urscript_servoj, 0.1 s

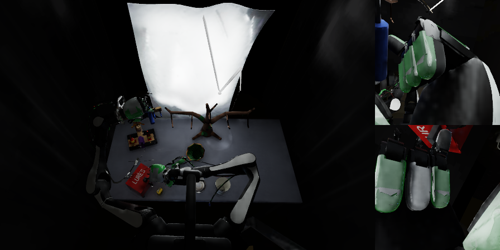R joints -10 -96 40 -59 -29 -24, 234 163 149, -36 15 -92, -27 -96 -5, 69, tips 36 120 70, 41 25 77, 23 75 5, 37 73 -8, 46 76 -27. L joints -33 -50 96 104 -72 -19, 507 227 402, 19 -62 -76, 19 -73 65, 19, tips 22 -94 80, 22 -48 82, 17 -74 18, 35 -74 8, 51 -73 -3. Camera -157 2 1291, 56 2 -83, 4 -100 0
servoj([-0.1776, -1.6786, 0.6929, -1.0312, -0.5039, -0.4114]) # right
rq_move(71) # right
set_thumb([0.036, 0.120, 0.070]) # right
set_index([0.041, 0.025, 0.077]) # right
set_middle([0.023, 0.075, 0.005]) # right
set_ring([0.037, 0.073, -0.008]) # right
set_little([0.046, 0.076, -0.027]) # right
servoj([-0.5730, -0.8709, 1.6710, 1.8205, -1.2536, -0.3303]) # left
rq_move(204) # left
set_thumb([0.022, -0.094, 0.080]) # left
set_index([0.022, -0.048, 0.082]) # left
set_middle([0.017, -0.074, 0.018]) # left
set_ring([0.035, -0.074, 0.008]) # left
set_little([0.051, -0.073, -0.003]) # left

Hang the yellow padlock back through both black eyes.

servoj([-0.2207, -1.6306, 0.6394, -1.1343, -0.3971, -0.4898]) # right
rq_move(94) # right
set_thumb([0.036, 0.118, 0.070]) # right
set_index([0.041, 0.026, 0.077]) # right
rq_move(255) # left
set_index([0.022, -0.047, 0.082]) # left
